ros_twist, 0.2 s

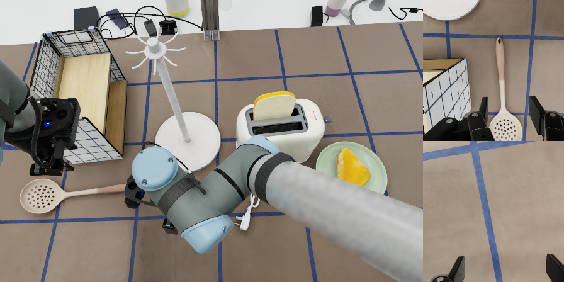R 328 99 67, 0 0 -100, 99 -16 0, 87. L 401 313 264, 0 0 -100, -100 -3 0, 48. Camera 173 -21 803, 42 4 -90, -2 -100 -6

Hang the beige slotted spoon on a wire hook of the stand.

right_twist: {linear: {x: -0.004, y: -0.057, z: 0.009}, angular: {x: 0.00, y: 0.00, z: 0.00}}
right_gripper: {position: 0.087}
left_twist: {linear: {x: -0.013, y: 0.004, z: -0.059}, angular: {x: 0.00, y: 0.00, z: 0.00}}
left_gripper: {position: 0.048}
